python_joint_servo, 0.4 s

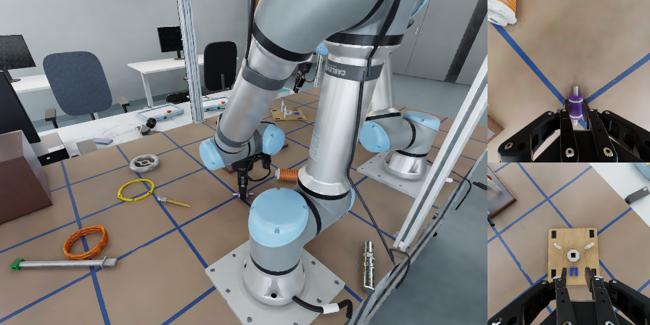R joints 63 -61 80 -113 -75 -79, 710 -513 162, 16 20 -97, 80 -61 0, 35. L joints -92 -87 -148 -34 90 125, 296 228 15, 0 0 -100, -79 62 0, 24. Camera -235 641 579, 66 -52 -54, -63 -78 -1
right.servo_j([1.093, -1.066, 1.388, -1.966, -1.302, -1.386])
right.gripper.move(0.035)
left.servo_j([-1.609, -1.515, -2.589, -0.599, 1.579, 2.187])
left.gripper.move(0.024)

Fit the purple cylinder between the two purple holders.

left.servo_j([-1.610, -1.442, -2.564, -0.698, 1.579, 2.186])
left.gripper.move(0.000)
